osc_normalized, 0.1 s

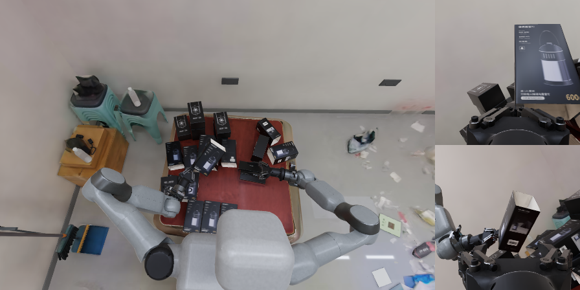R 461 -124 292, 13 99 -4, 86 -14 -49, 89. L 488 176 253, 94 -31 -15, -34 -85 -41, 1. Camera 10 46 1368, 48 0 -88, 5 -100 2

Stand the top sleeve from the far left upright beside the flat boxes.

[0.004, 0.078, 0.001, 0.000, 0.000, 0.000, -1.00, -0.011, -0.073, 0.014, 0.020, -0.082, -0.087, 1.00]
